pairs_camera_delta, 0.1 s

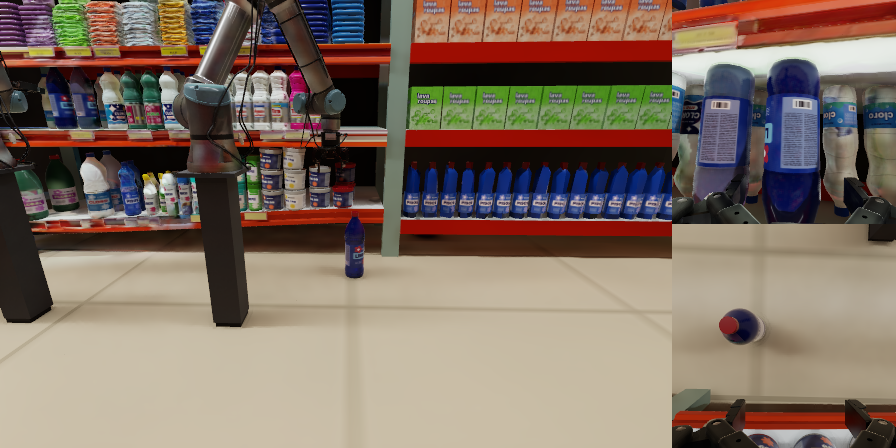R -24 -209 1387, -2 95 31, -100 -2 0, 88. L -1256 -553 1406, 23 -12 97, -97 -6 22, 87. Camera 644, 0 -95 -30

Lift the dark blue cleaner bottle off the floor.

R: position x=+75 y=+85 z=-27 rotation rx=-0.5 ry=+1.7 rz=-0.5 | L: position x=+0 y=+0 z=+0 grip=+1
